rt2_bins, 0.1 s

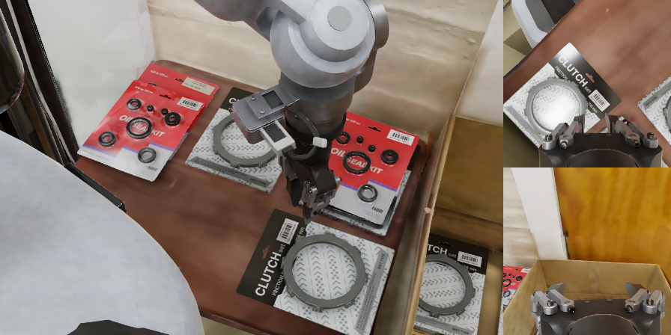R 417 -441 323, 76 32 -57, 39 -92 0, 90. L 368 -29 58, 0 0 -100, 42 91 0, 31. Camera -19 -247 731, 48 37 -80, 62 -79 0

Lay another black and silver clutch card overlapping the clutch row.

0 128 128 128 128 128 128 0 127 125 128 128 129 126 168
